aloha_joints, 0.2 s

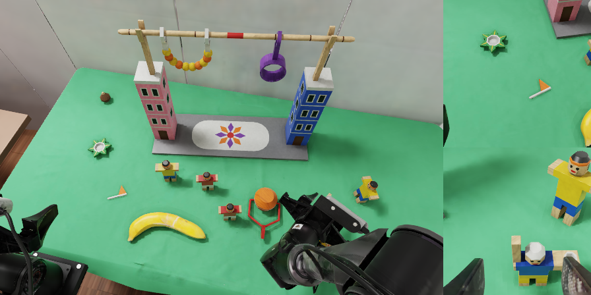R joints 55 105 -23 92 -62 -15, 278 -249 81, 75 -43 -50, -49 -87 0, 50. L joints 1 1 -29 -2 69 -2, 99 302 240, 80 -1 -61, 2 -100 4, 100. Camera 10 -66 724, 49 11 -86, 21 -98 0
[0.020, 0.012, -0.499, -0.029, 1.207, -0.028, 1.00, 0.958, 1.829, -0.404, 1.599, -1.077, -0.270, 0.50]

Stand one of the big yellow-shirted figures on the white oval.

[0.020, 0.012, -0.499, -0.029, 1.207, -0.028, 1.00, 0.968, 1.691, -0.353, 1.599, -0.988, -0.260, 0.52]
